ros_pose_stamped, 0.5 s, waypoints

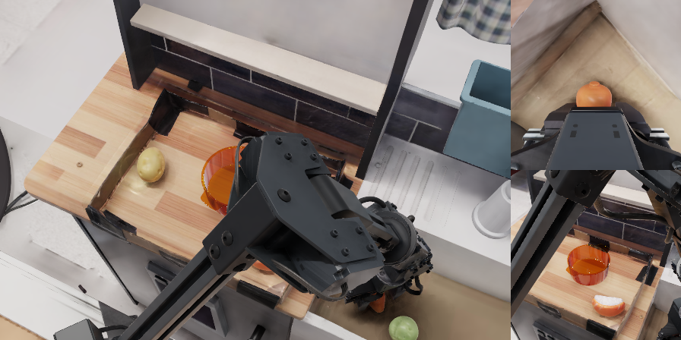R 261 -190 60, 0 -1 -100, 73 -68 1, 38. Camera 2 -149 751, 44 23 -87, 46 -89 0
pose: {position: {x: 0.2606, y: -0.1901, z: 0.0598}, orientation: {x: 0.917, y: 0.398, z: -0.002, w: 0.004}}
gripper: {position: 0.0380}

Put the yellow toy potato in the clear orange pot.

pose: {position: {x: 0.2581, y: -0.1696, z: 0.1905}, orientation: {x: 0.894, y: 0.449, z: -0.002, w: 0.002}}
gripper: {position: 0.0389}
